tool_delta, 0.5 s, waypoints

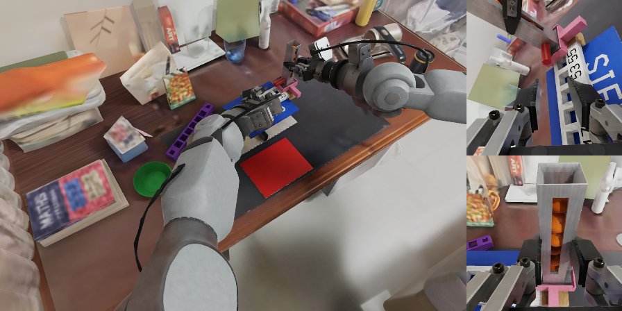R 151 581 650, -51 45 73, 82 1 57, 26. L 83 614 564, 37 45 81, 38 73 -57, 28. Camera 814, -1 86 52, 100 1 0

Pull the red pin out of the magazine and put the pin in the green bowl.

R500500500500500500474 L511495520498500497501
